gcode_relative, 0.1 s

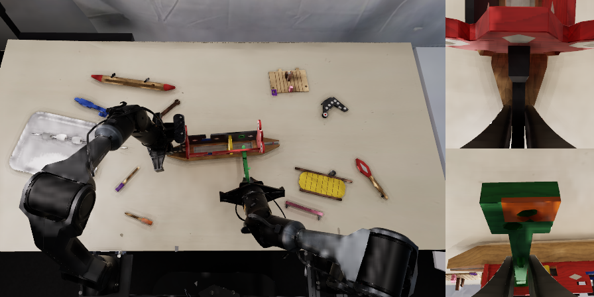R 223 -85 73, 64 7 -77, -8 100 2, 11. L 325 138 57, 2 -26 -97, -100 -9 1, 9. Camera 7 2 933, 34 -2 -94, 0 -100 2

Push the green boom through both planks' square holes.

T1 G91 G1 X2.1 Y0.3 Z0.0 A0.0 B0.0 C0.0 S0.0
T2 G91 G1 X0.0 Y0.0 Z0.0 A0.0 B0.0 C0.0 S0.0
